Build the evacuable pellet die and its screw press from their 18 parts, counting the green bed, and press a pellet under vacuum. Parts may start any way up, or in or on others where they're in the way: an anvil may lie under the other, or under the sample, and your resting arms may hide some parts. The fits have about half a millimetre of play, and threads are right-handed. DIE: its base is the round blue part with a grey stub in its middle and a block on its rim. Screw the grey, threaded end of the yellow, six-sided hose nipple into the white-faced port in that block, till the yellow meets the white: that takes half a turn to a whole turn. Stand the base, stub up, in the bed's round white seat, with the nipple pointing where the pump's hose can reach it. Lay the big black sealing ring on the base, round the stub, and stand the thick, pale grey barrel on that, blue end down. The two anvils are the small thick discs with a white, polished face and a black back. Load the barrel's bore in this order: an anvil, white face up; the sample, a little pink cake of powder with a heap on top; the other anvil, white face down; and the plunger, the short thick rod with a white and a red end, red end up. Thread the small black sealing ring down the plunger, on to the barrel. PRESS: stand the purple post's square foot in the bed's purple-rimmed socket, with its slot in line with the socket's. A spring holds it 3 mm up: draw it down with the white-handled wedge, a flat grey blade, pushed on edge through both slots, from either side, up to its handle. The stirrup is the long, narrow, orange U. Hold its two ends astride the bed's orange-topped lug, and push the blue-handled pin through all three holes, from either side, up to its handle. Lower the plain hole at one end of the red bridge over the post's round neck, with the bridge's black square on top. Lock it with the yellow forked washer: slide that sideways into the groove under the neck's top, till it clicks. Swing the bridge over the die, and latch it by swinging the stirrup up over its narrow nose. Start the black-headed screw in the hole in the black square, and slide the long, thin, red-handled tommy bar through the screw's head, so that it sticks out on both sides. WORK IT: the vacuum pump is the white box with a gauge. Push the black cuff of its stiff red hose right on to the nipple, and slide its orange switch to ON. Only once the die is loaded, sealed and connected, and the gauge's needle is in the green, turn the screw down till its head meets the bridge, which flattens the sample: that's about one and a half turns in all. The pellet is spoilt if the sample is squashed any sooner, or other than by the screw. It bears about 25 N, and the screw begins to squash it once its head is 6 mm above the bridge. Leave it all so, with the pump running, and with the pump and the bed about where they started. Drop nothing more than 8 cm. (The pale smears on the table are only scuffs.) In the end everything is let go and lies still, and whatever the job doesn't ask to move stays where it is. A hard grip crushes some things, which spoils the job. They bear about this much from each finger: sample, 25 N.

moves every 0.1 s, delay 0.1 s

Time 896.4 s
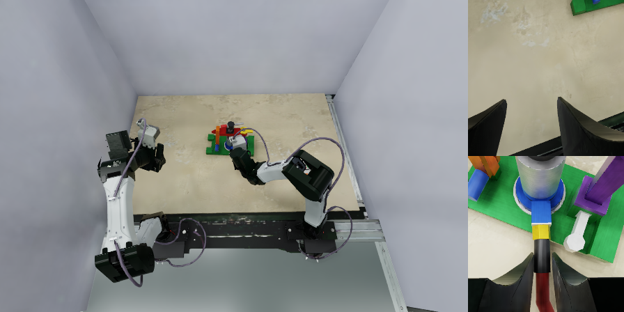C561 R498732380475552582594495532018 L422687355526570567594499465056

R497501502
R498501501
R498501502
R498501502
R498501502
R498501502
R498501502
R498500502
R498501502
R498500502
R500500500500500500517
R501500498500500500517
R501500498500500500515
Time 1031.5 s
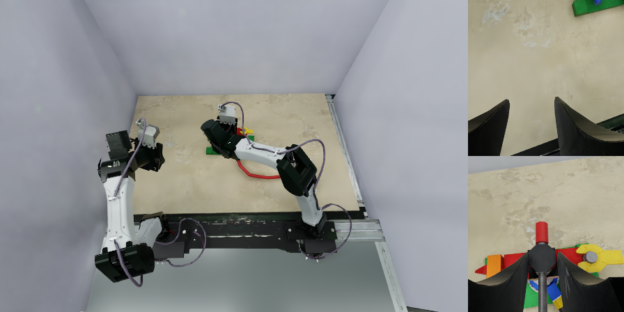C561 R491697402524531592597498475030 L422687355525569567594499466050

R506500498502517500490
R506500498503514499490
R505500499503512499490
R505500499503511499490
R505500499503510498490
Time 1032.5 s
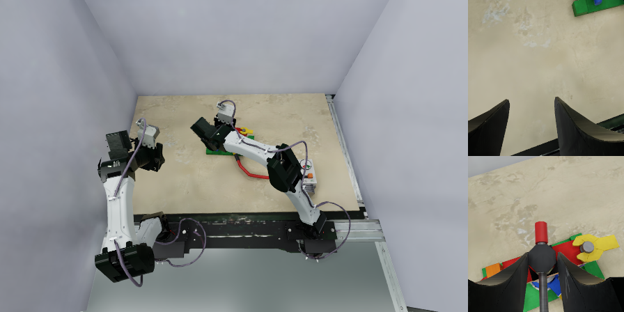C561 R492697402538533587592500460030 L422687355525569567594499466050

R504499499504505497490
R504499499504505497490
R504499499504505497490
R504499499504505497490
R504499499504505497490
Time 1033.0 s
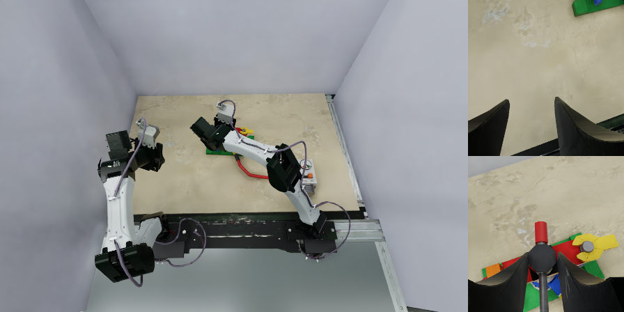C561 R492697402538533586591500460030 L422687355525569567594499466050

R504499499504505497490
R504499499504505497490
R504499499504505497490
R504499499504505497490
R504499499504504497490
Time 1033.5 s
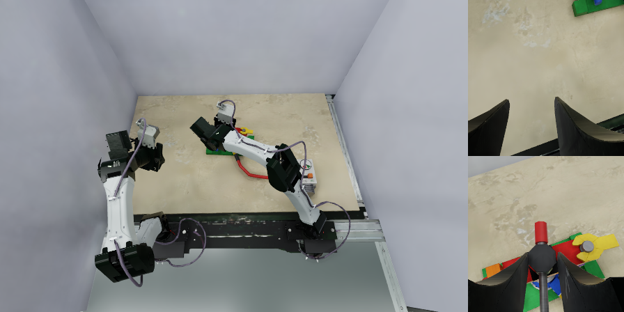C561 R492697402538533586591500459030 L422687355525569567594499466050

R503499499503503498520
R502499500501501499520
R502499500501501499519
R503500500
R504499500
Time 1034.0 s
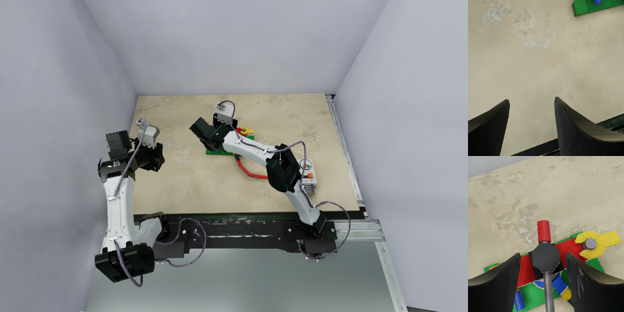C561 R491697401538533586591501460049 L422687355525569567594499466050

R504499500
R505498500
R505498500
R505498500
R505498500
R504498500
R504498500
R504498500
R504498500
R504498500
R501489493500500497500 L505497510499500500500
R497479486501498497500 L511493520498500501500
R500469484500496497500 L518490531497500501500
R503460486499496498500 L519483541499497502500
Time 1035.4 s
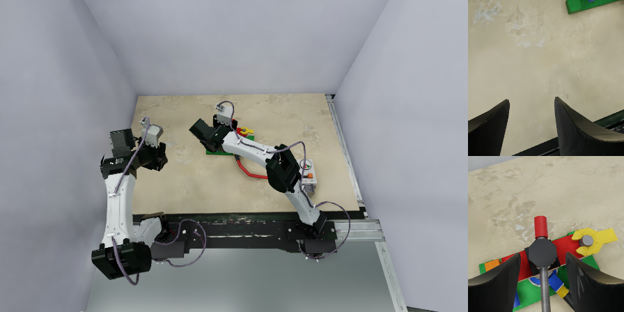C561 R490698398537534586592496462049 L427688358530573562592496460050

R511452489499496498500 L517479544502495503500
R526453497495497499500 L519481543503494503500
R536459503491497499500 L521483541503493503500
R544467508488497499500 L524484541503493502500
R537479509490498499500 L514485532504492502500
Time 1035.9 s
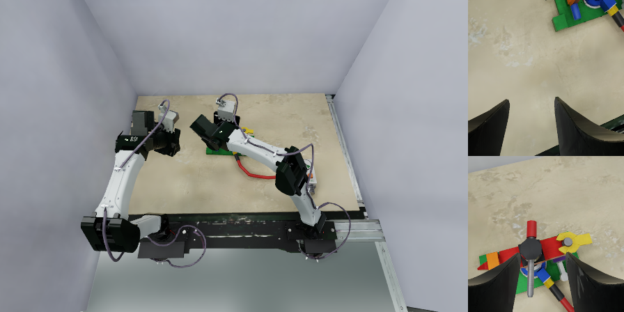C561 R497684396535538586594493465049 L439686370530576558591496458050

R537487506488497498500 L516486531505492501500
R536492502487495498500 L519487530505492501500
R540495500484493498500 L529486534505494501500
R532495500487494499500 L521487530506494501500
R537493500488495500500 L521488528506493501500
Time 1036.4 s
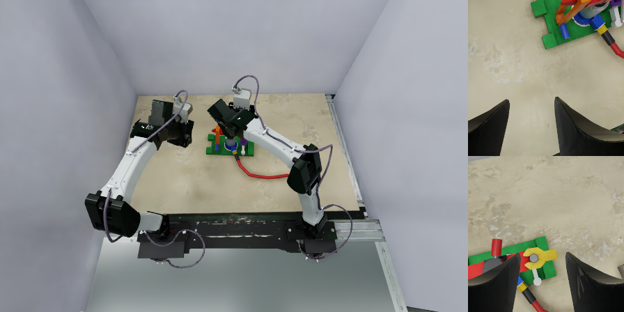C561 R512680399535548580594487468049 L450686378529577557591497458050

R537496497488494500500 L523488527506493501500
R541499495485492499500 L533487530507494500500
R530497496489493500500 L526488526506494500500
R533496495489493501500 L525491524506493500500
R534498491489491502500 L526489523507493499500
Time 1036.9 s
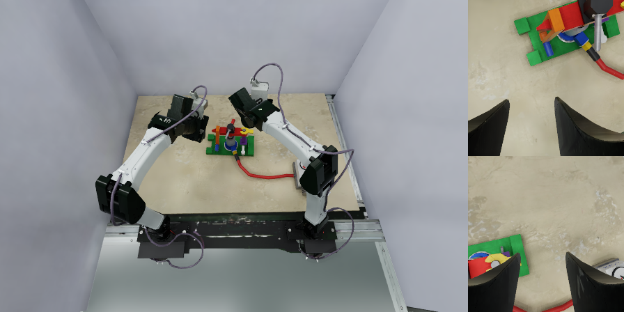C561 R527678399533558575594483472049 L461687383529577557591497458050

R539500487487490502500 L535489525507494499500
R529498491490492503500 L528489522507494499500
R530496490492491504500 L527490521507494499500
R528499486491489504500 L526490519507493499500
R533502482489487504500 L532490519508493498500
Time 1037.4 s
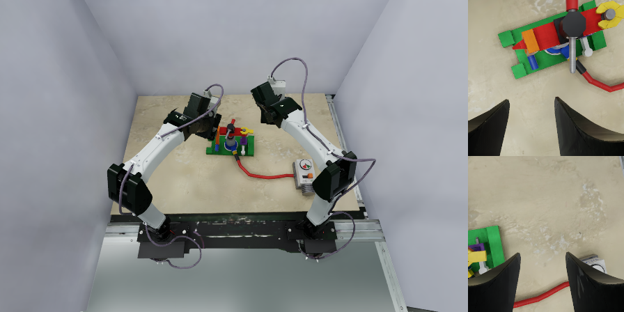C561 R540679394527568569596481481049 L474688386528577558591498458050

R525497489493490504500 L526490518507494498500
R525497486494489505500 L521491517507494498500
R523501481494487505500 L516490518507493498500
R528504476492485506500 L520489518508493498500
R522499485496489505500 L517489516507494498500
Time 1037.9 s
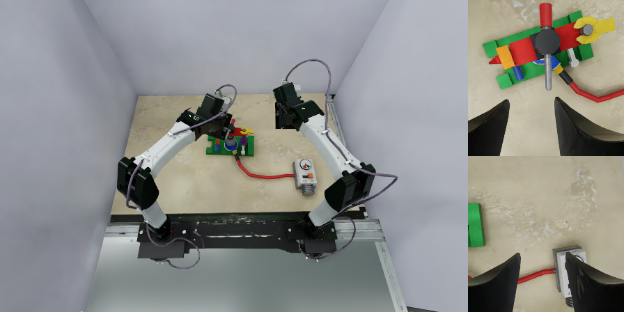C561 R554679387518575563598484491049 L484689388529576559591498458050

R519497483498487506500 L514492517507494499500
R517501478497485506500 L509493519506494499500
R521506472496483507500 L509494521507494498500
R516500482499487506500 L508493519507495498500
R512500479501484507500 L506493518507495498500
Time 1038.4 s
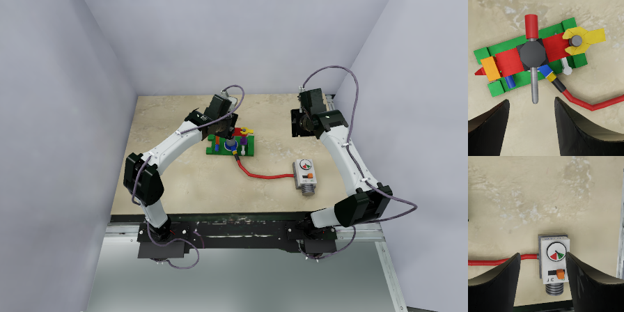C561 R566678377509579561599489500049 L488692390529575559591498459050

R508503475501482507500 L505493519506495499500
R511507471501481507500 L504495519506495499500
R511504471505481507500 L504497520505495499500
R505504473507480507500 L503495519506495499500
R498505481506482506500 L502492518506495499500
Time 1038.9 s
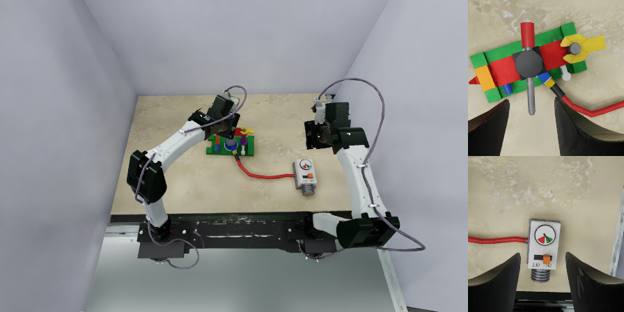C561 R573681364496578562599495513049 L490694392529575560591498459050

R495506488506483506500 L501491518506495498500
R493507493506485505500 L501491518506495498500
R493508496505487505500 L500490518506495498500
R495505498506489504500 L500491517506495499500
R495502502508490504500 L500491517506495499500
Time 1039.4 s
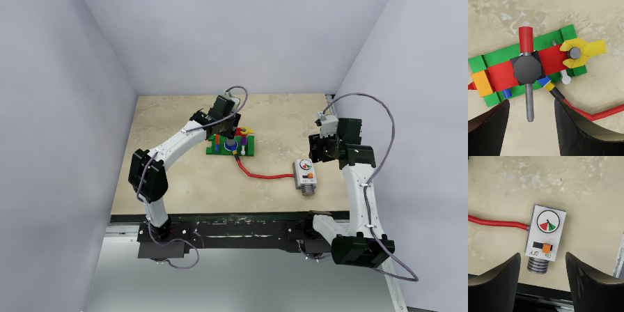C561 R574684356486576563597498524049 L491695393529575560591498459050

R495502503507491503500 L499490517506495499500
R495502503507492503500 L499489516506495499500
R494501505507492503500 L498489516506495499500
R495500506507493503500 L498489515506495499500
R495500506506493503500 L498489515506495499500
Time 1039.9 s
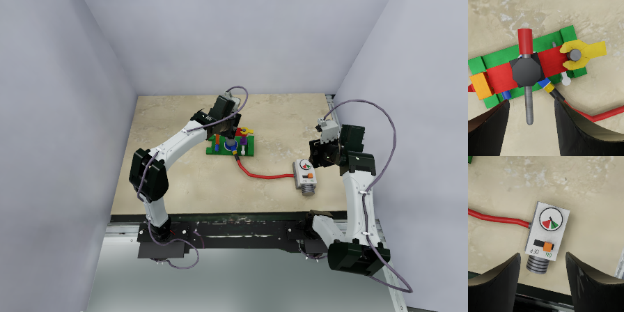C561 R574687354482574564596499529049 L491695393529574560591498459050

R496499507507493503500 L498489515506495499500
R496499507506494503500 L498489515505495499500
R496499507506494503500 L497490514505495499500
R495497508506495503500 L497490514505495499500
R495497509505495503500 L497490514505495499500
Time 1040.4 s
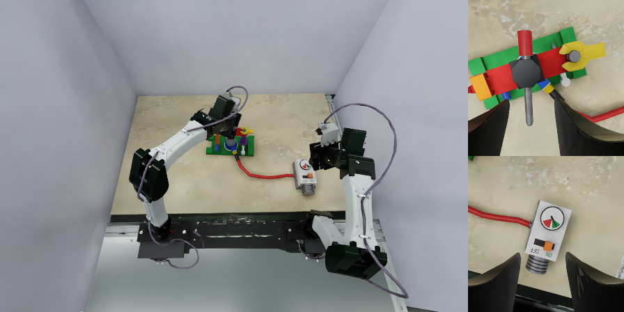C561 R574688353480573565595499531049 L491695393529574560591498459050

R495497509505496502500 L497490514505495499500
R496496509505496502500 L497490514505495499500
R496496509505496502500 L498490513505495499500
R497496509504496502500 L499492510504496500500
R496497509504496502500 L499495506502498500500
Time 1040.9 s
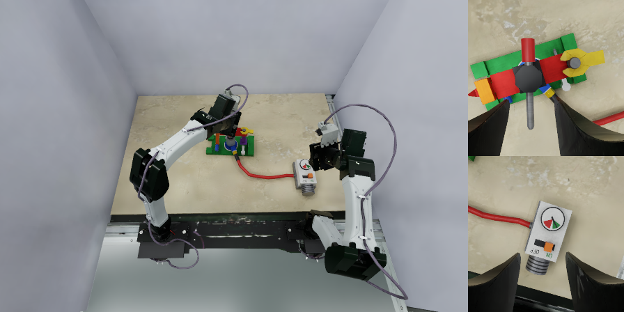C561 R574688353479573566595499531049 L491693396528572564592498461050

R496497509504496502500 L498498503
R496497509504496503500 L498499502
R496497509504496503500
R496497509504496503500
R496497509504496502500
R496497509504496502500
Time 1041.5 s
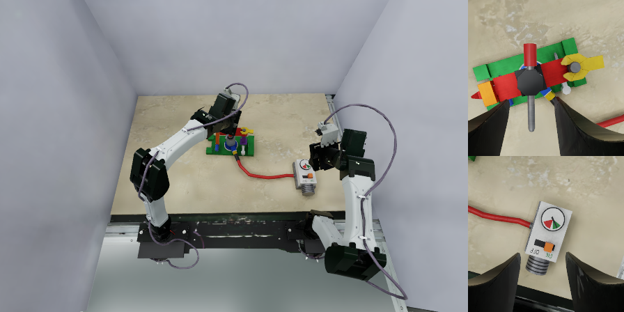C561 R574688353479573566595499532049 L491693396528571564592498462050

R496497509504496502500
R496497509504496502500
R496497509504497502500
R497497509504497502500
R497497508503497502500
R497498507503497502500
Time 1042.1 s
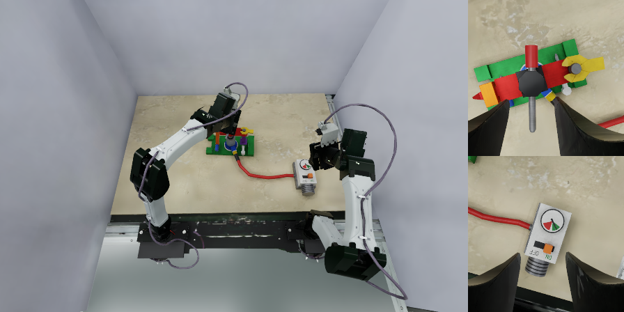C561 R574687353479572566595498532049 L491692397528571565593499462050

R497499507503497502500
R497499506502497502500
R497499506502497502500
R497499506502497502500
R497499506502498502500
R498499506502498502500
R498499506502498502500
R498499506502498502500
R498499506502498502500
R498499506502498502500
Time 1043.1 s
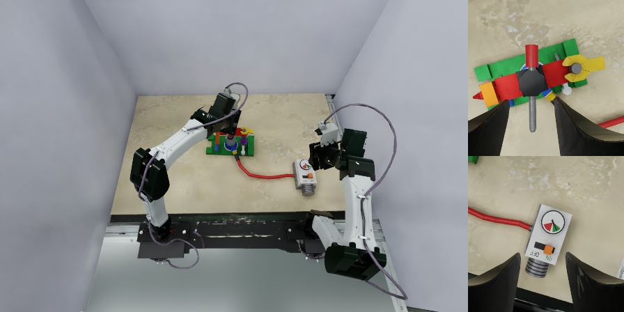C561 R573687354478571567594499533049 L491693397527571565593499462050

R498499505502498502500
R498500504
R498500502
hold
hold
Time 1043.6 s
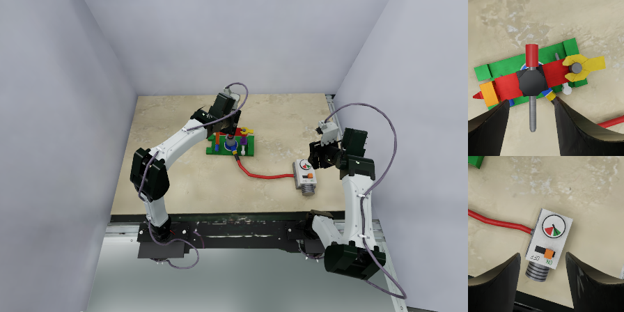C561 R573687355476570568594499534049 L491693397527571564593499462050

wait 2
L502504504501499500500
L503507508
L503507508
L504506510
L504502511502499498500
L505499511503499498500
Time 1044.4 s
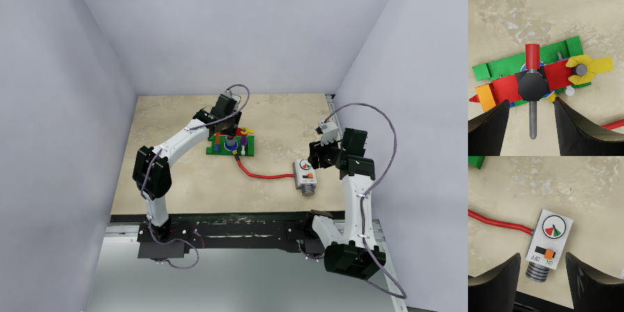C561 R573687355476569568594500534049 L491697398526573563593500463050

L505499511503499498500
L505500509503499498500
L505500509503499498500
L504500509503499498500
L504500508503499498500
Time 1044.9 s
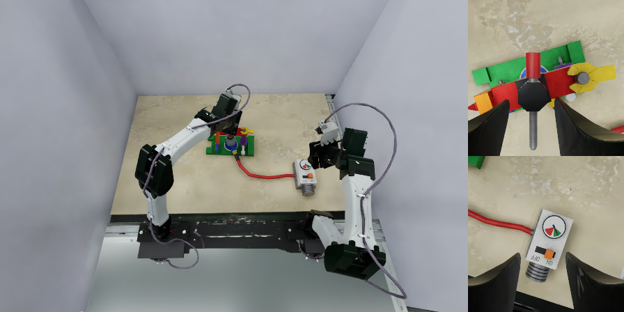C561 R573687355476569568594500534049 L492698400525573564593500463050

L504499508503499498500
L503498507503499497500
L503497506502499498500
L503497505502499498500
L503498504
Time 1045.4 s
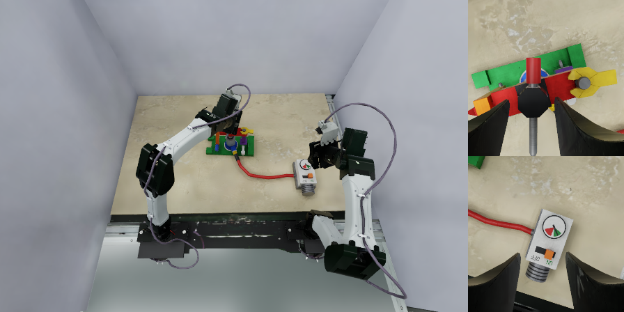C561 R573687355476569568594500534049 L492698401525572565593500464050

L502498503
L502498503
L502498503
L502498503
L502498503
L502498503
L502499503
L501499502
hold
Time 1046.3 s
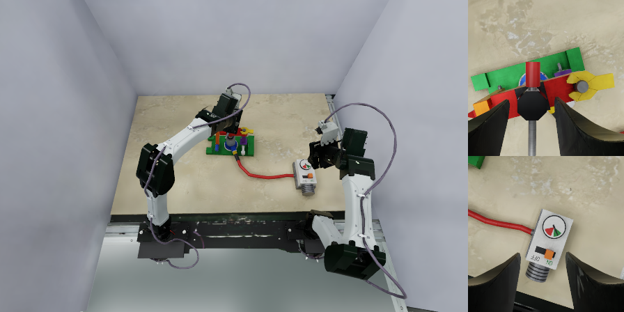C561 R573687355476569568594500534049 L493698402526571566593499464050

hold
hold
L500501500500500500460
L500501500500500500460
L500501500500500500462
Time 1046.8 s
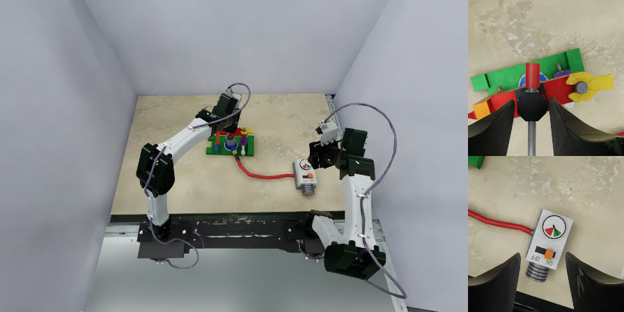C561 R573687355476569568594500534049 L493698402526571566593499464030

L500501500500500500471
L500501500500500500471
L500501500500500500471
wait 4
L501500499500505500490
L502500499500510500490
L502500499500514500490
L503500498500516501490
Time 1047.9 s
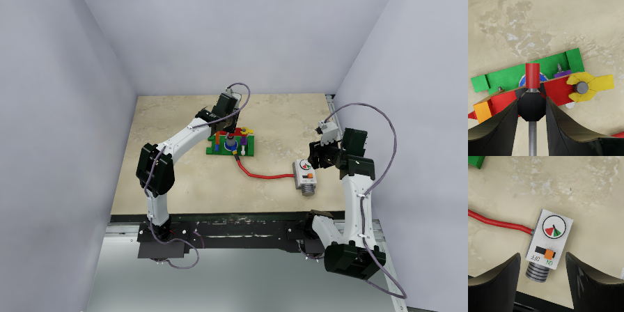C561 R573687355476569568594500534049 L493698402528571565593499462030

L503500498501516501490
L503500497501517501490
L504500497501518501490
L504500497501518502490
L504500496502517502490
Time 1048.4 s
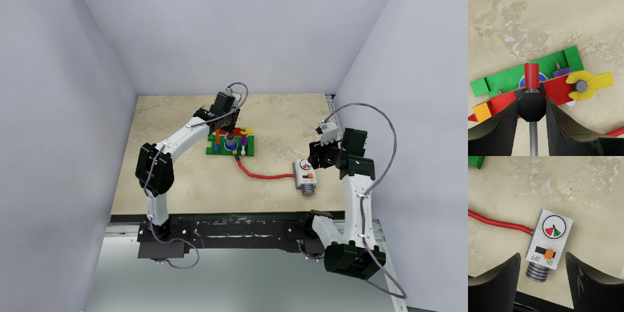C561 R573687355476569568594500534049 L493698402532571562590498456030

L503500496502516502490
L503500496502516502490
L503500496502515502490
L503500496502514502490
L503500496502513502490
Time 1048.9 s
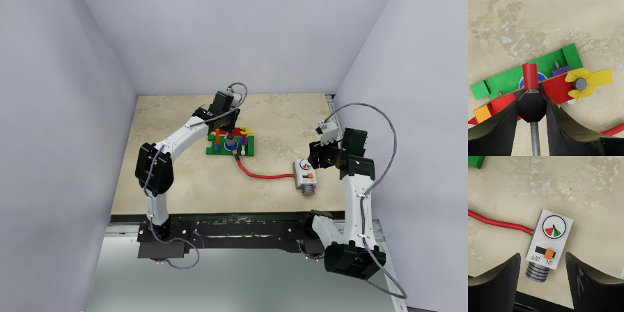C561 R573687355476569568594500534049 L493698402534571561588498453031

L503500496502513501490
L503500496502511501490
L502500496501509501490
L502500496501508502490
L502500496501507502490
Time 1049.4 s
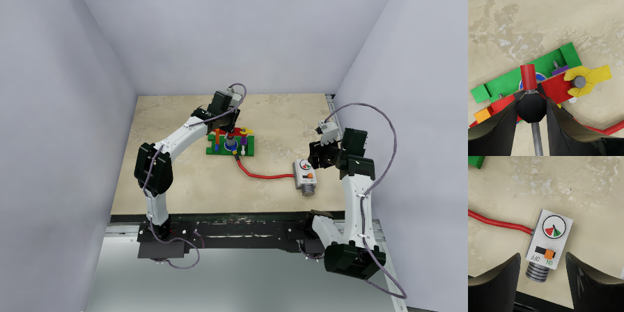C561 R573687355476569568594500534049 L493698402538571560585498448031

L502500496501506502490
L502500496500506502490
L502500496500506501490
L502500496500506501490
L502500496500505501490
L502500496500505501490
L501500498500503501520
L501500499500501500520
L501500499500501500519
